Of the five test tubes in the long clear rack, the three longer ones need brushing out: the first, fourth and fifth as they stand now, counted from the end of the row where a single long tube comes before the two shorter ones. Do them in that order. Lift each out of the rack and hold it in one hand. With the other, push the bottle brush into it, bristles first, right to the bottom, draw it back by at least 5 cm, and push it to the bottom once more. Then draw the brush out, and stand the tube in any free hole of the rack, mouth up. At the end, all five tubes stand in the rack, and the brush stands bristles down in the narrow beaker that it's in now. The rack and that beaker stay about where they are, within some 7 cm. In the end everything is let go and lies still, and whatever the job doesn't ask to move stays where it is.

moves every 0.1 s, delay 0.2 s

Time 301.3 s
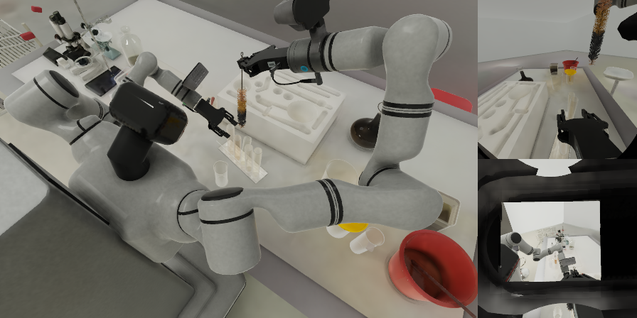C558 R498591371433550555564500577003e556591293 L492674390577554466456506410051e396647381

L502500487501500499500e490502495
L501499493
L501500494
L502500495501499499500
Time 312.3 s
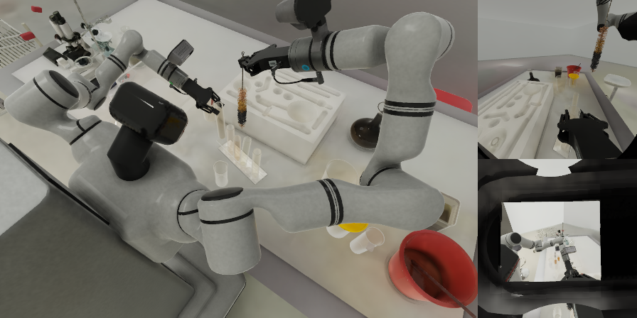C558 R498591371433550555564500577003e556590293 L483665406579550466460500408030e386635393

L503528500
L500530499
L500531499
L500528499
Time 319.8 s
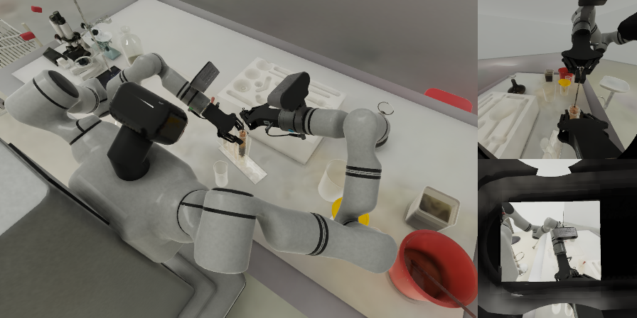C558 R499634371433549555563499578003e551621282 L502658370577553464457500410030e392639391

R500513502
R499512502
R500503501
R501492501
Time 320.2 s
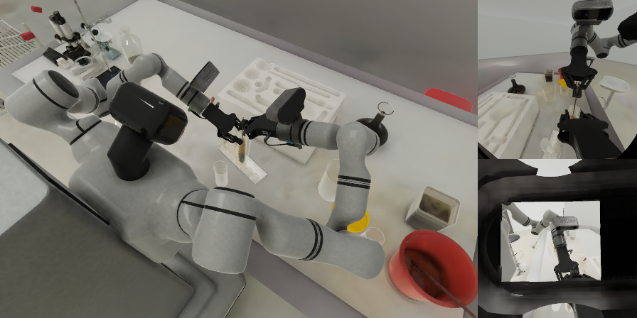C558 R499643371432549555563500578003e548627280 L501658370576554464457500410030e392639391

R501475500
R500462500
R499462500
R500466499
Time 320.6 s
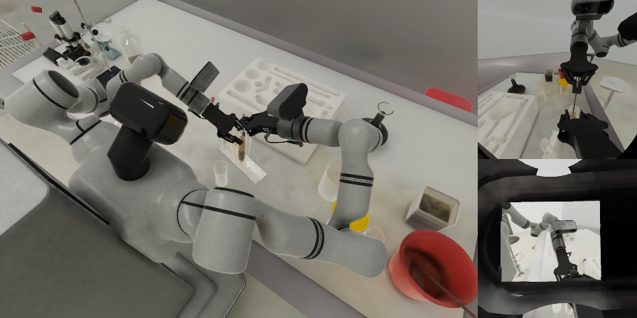C558 R499637371433549556564501577003e549624281 L501658369576553464457500410030e392639391

R500484500
R500501500
R500519500
R499529501
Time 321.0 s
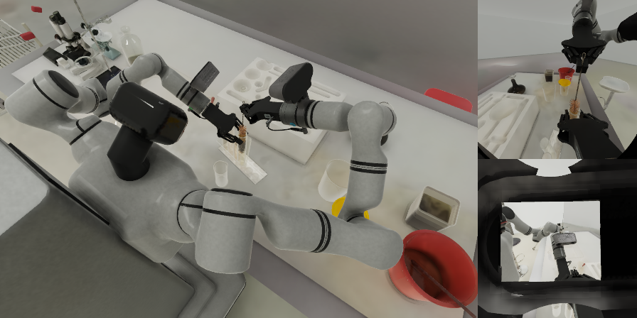C558 R499627371433549555563500577003e552618283 L501658370576553464457500410030e392639391

R500532501
R500531501
R500524502
R500518502
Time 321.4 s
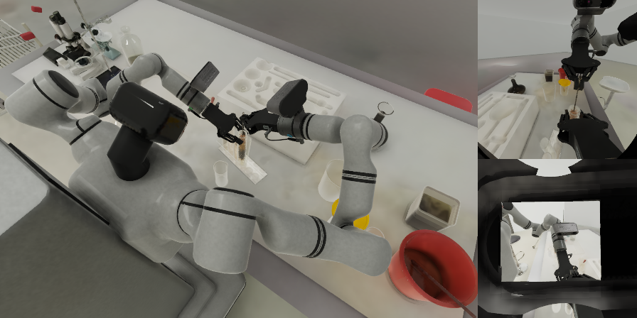C558 R499638371432549555563499578003e549624281 L501658370576553464457500410030e392639391

R500501501
R500489501
R500471500
R500459500
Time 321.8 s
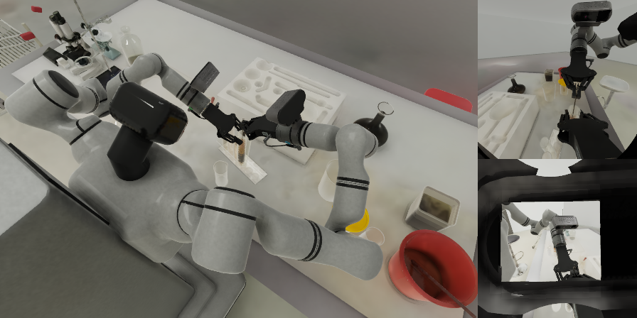C558 R499642371433549556564500577003e548626280 L501658370576554464457500410030e392639391

R500453500
R500451499
R500450499
R500450499
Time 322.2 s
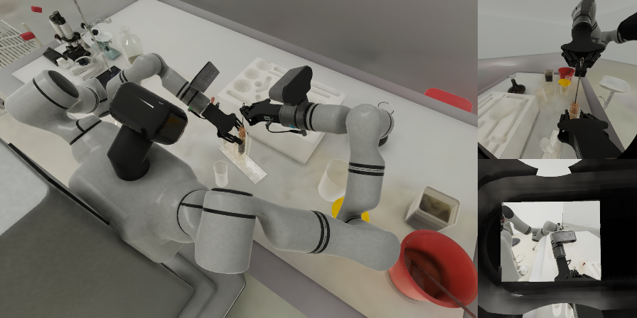C558 R499626371432548556564501577003e552617283 L501658370576553464457500410030e392639391

R500450500
R500450500
R500453499
R500456499
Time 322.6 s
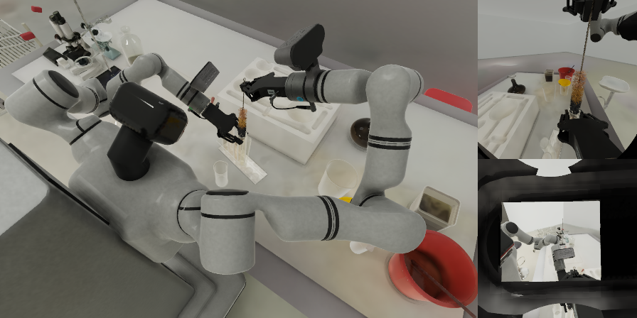C558 R499605371432548556564501577003e556603288 L501658370576553464457500410030e392639391

R500475499
R499492499
hold
hold
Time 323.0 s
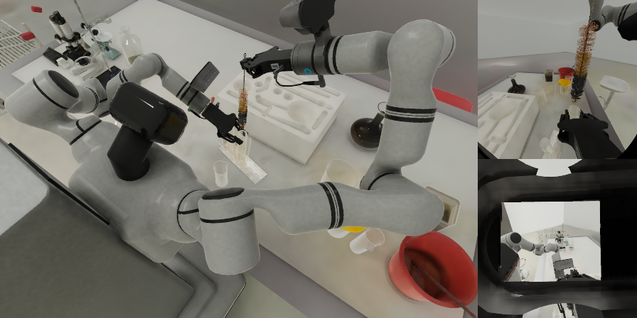C558 R499592371433548556564500577003e557592292 L501658370576553464457500410030e392639391

hold
L510506502
L520512504
L527517505
L530518505500500499490
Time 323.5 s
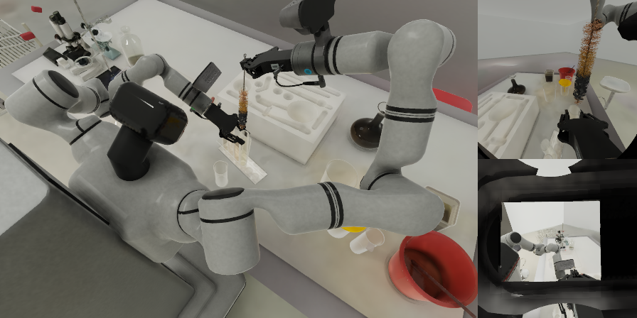C558 R499592371433549556564500577003e557592292 L504660370577553464457500410030e394639391

L522514503
L512518501
L508524501
L503529501
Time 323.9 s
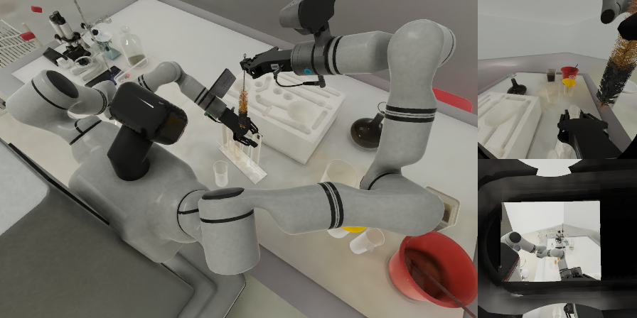C558 R499592371433549556564500577003e557592292 L514666372577552464457501410030e401641389

L500528500
L499529500
L499530500
L499526499
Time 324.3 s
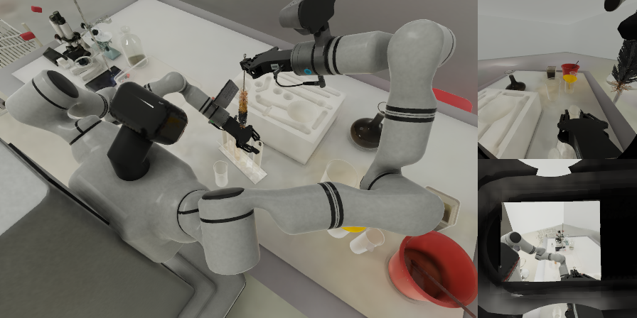C558 R499592371433549556564500577003e557592292 L515677372577553464457502410030e402644386

L500521499
L500511499499500500514e499499501
L499504499499500500513e498498504
L499501502500500501509
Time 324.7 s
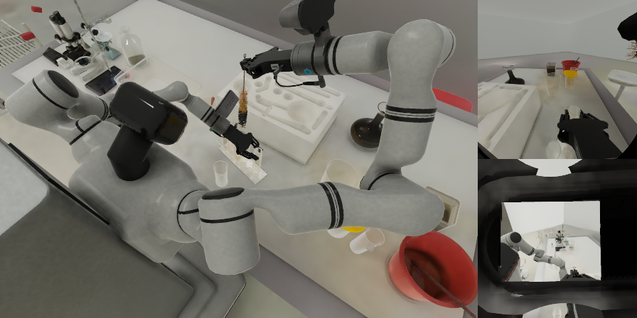C558 R499592371433549556564500577003e557592292 L516686372577552464457501410031e402646383

L499502502
L498503501
L498504501
L498503501
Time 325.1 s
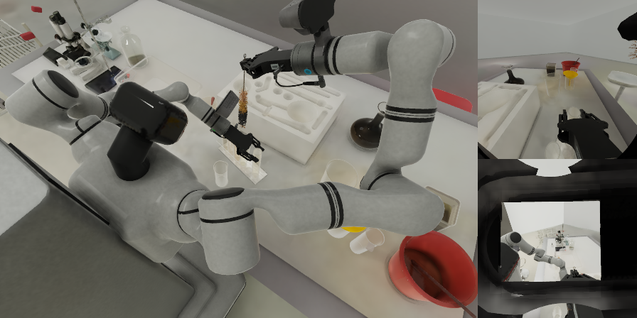C558 R499592371433549556564500577003e557592292 L516686372577552463457500410041e402645384

R489505500 L493488503500500500505
R479511499 L488474505500500500505
R476517499 L481472511501500500508
R477521499499500500498 L475477513501500500506
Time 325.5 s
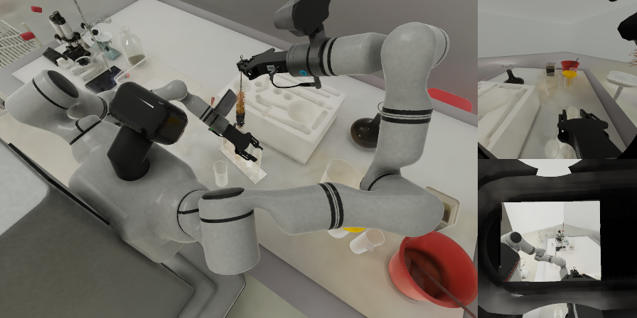C558 R496593370433549555564500577003e557593291 L514683372577552463457500410044e400645385

R477522499 L473480515
R486512501 L483488509
R489515501 L482490510
R487522501 L475487511
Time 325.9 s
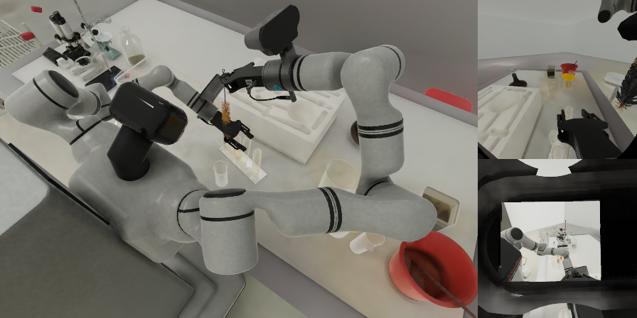C558 R487601369433550555563500577003e557598290 L505674377577553464457501410051e392641388

R485528499 L470486516
R490517501 L479491510
R494519501 L480491510
R495525501 L474487511
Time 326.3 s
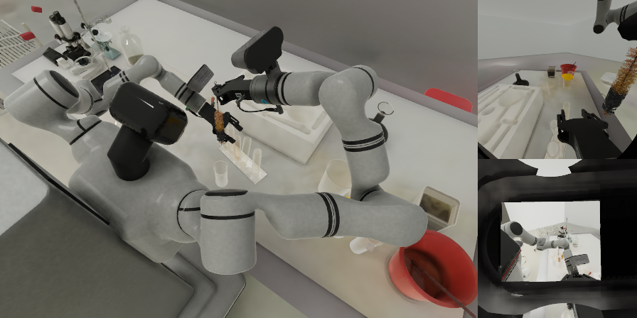C558 R482610369433550555563500577003e556604289 L496669382577553464457500410051e385638390

R494531500 L470485515
R495519501 L480491509
R498520501 L481492509500500500505
R499525501 L479489509500500500505
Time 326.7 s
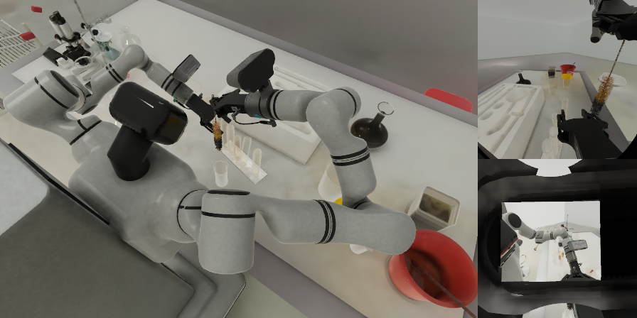C558 R480620369433550555563500577003e554611287 L486664386577553464457500410051e379635390

R499527500 L479490511
R499519501 L484493507
R499515501 L492497504
R499513501 L498499502
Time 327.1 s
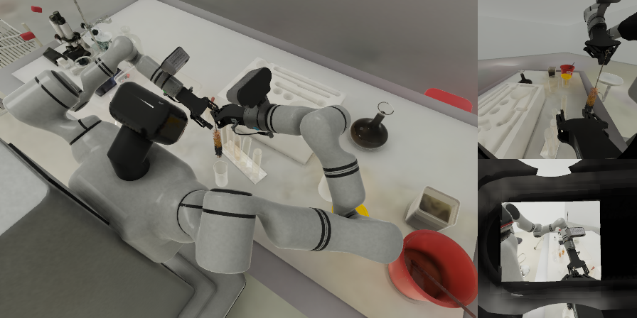C558 R480629369433550555563500577003e552618284 L478660390577553464457501410055e374632390

R500511501
R500508502
R499506502
R500505502
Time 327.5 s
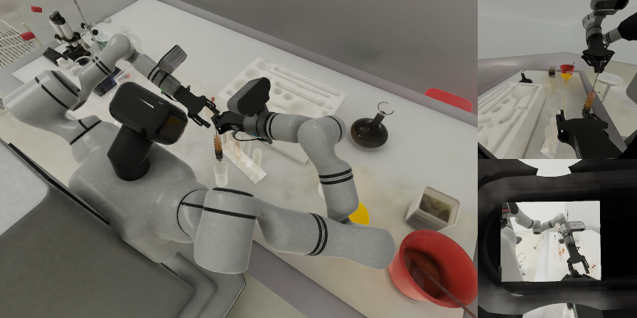C558 R480635369433550555563500577003e550622282 L477660390577553464457500410055e373631390

R500505501
R500505501
R500504501
R500504501
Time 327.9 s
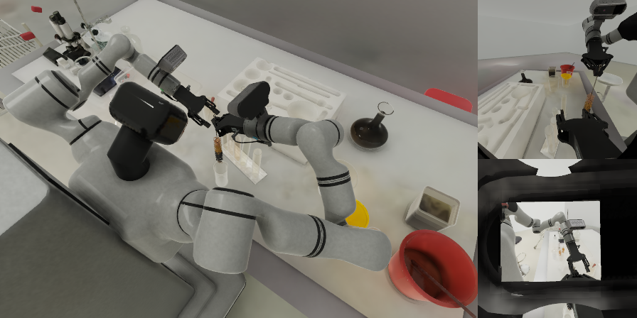C558 R479637369433550555563500577003e549624281 L477659390577553464457500410055e373631390

R500503502
R500501502
hold
hold
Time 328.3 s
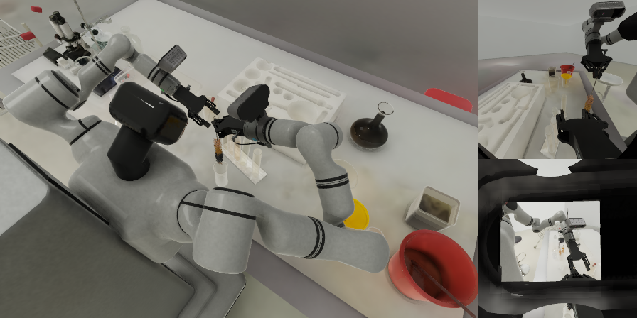C558 R480639369433550555563500577003e548625280 L477659390577553464457500410055e373631390

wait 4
R499510500
R499521500
R500530500
R500533501
R499522500
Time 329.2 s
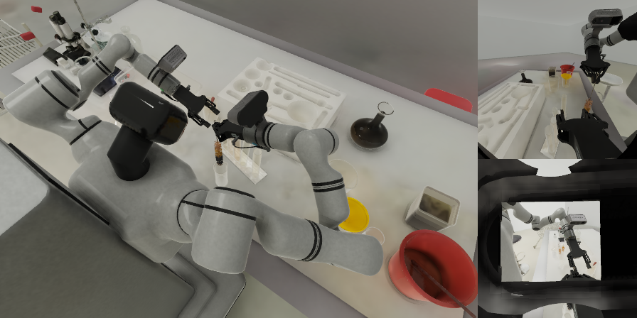C558 R479645369433550555563500578003e547628279 L477659390577553464457500410055e373631390

R499522500
R500530500
R500524499
R500522500
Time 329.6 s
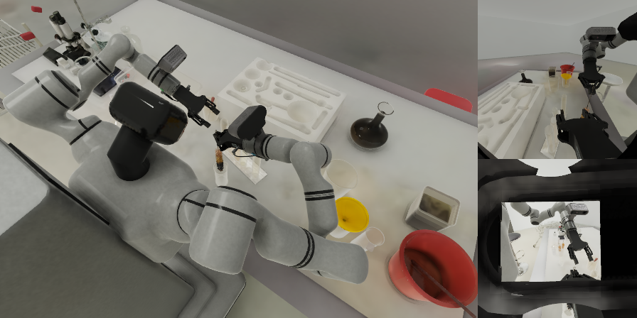C558 R479656369433550555563499578003e541634275 L477659390577553464457500410055e373631390

R500530501
R500523500
R499513500
R499513501
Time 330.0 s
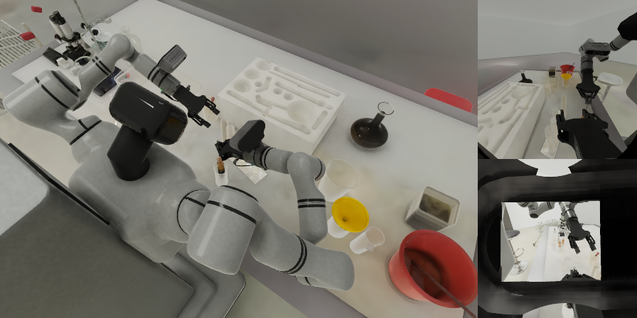C558 R480667369433550555563500577003e536639273 L477659390577553464457500410055e373631390

R500510500499500500524
R500502500500500500524
R500500500500500500518
hold
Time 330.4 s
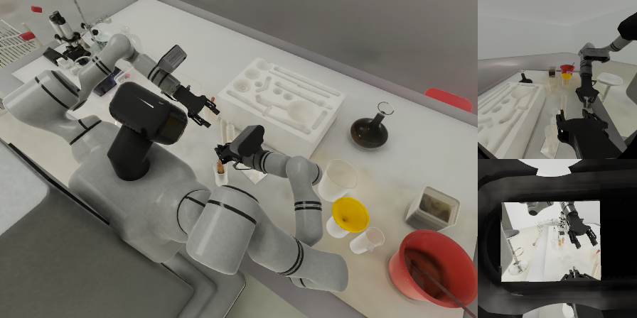C558 R479672369433550555563500577015e534641272 L477659390577553464457500410055e373631390

hold
hold
hold
R504495496500500500512
R509490492500500500512
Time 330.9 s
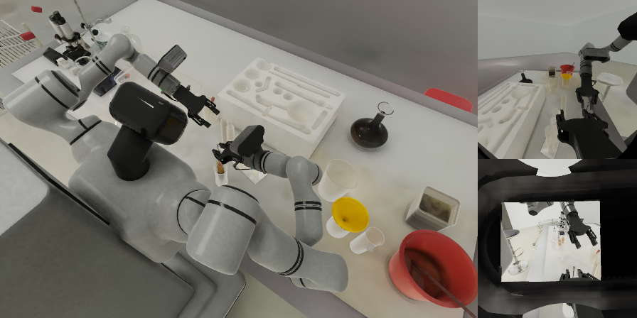C558 R479672369433550555563500577026e535641272 L477659390577553464457500410055e373631390

R518483485500500500519
R524478480500500500514
R525477478499500499508
R524478478
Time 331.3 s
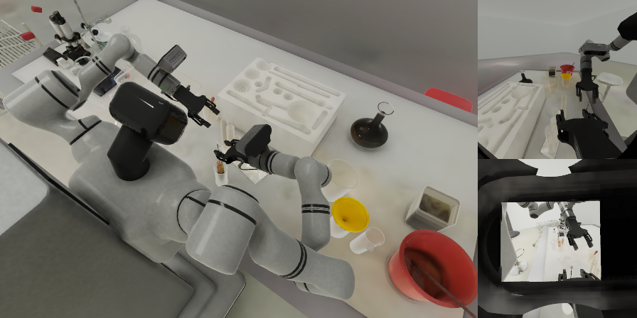C558 R486664365433549556564500577049e537637268 L477659390577553464457500410055e373631390

R514488486
R504498494
R500501498
hold
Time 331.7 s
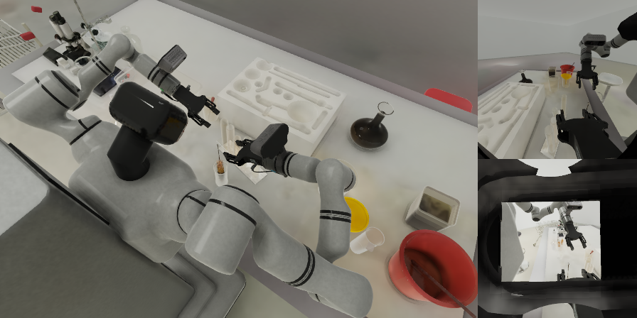C558 R492658360433550555564500577050e540633264 L477659390577553464457500410055e373631390

hold
hold
hold
hold
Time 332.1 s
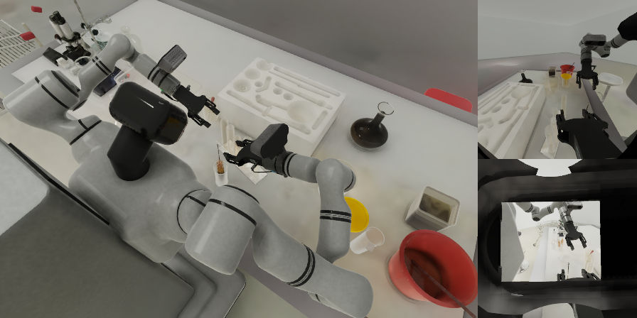C558 R492659360433550555564500577050e540632264 L477659390577553464457500410055e373631390

hold
hold
hold
hold
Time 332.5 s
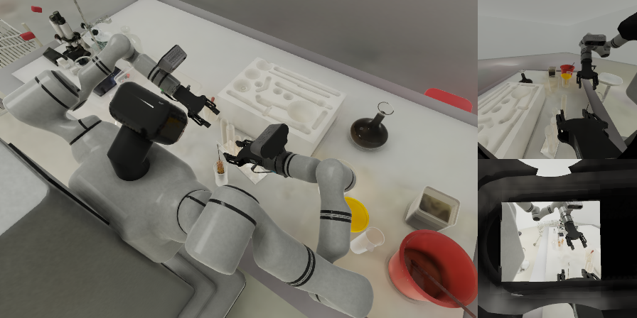C558 R492659360433550555564500577050e540632264 L477659390577553464457500410055e373631390

hold
hold
hold
hold
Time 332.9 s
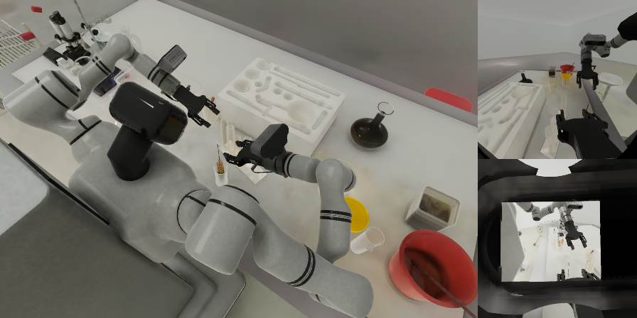C558 R492659360433550555564500577050e540632264 L477659390577553464457500410055e373631390

done
